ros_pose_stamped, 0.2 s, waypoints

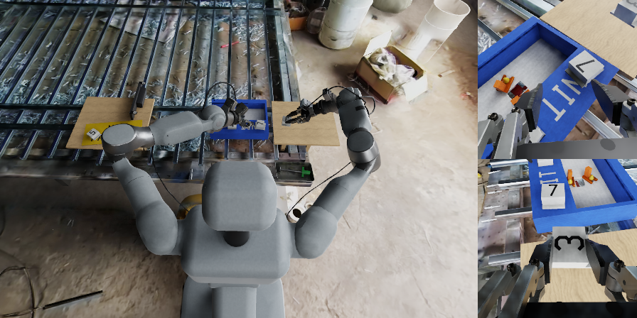R 647 -246 195, 12 75 -65, 99 -15 0, 38. L 628 -48 199, 52 -49 -70, -68 -73 1, 55. Camera -197 8 1206, 51 -1 -86, 2 -100 3
right_pose: {position: {x: 0.6467, y: -0.2455, z: 0.1951}, orientation: {x: -0.690, y: -0.590, z: -0.319, w: 0.274}}
right_gripper: {position: 0.0378}
left_pose: {position: {x: 0.6282, y: -0.0485, z: 0.1991}, orientation: {x: 0.860, y: -0.335, z: 0.357, w: 0.144}}
left_gripper: {position: 0.0554}

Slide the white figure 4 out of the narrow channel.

right_gripper: {position: 0.0000}
left_pose: {position: {x: 0.6340, y: -0.0238, z: 0.1979}, orientation: {x: 0.834, y: -0.395, z: 0.347, w: 0.168}}
left_gripper: {position: 0.0585}
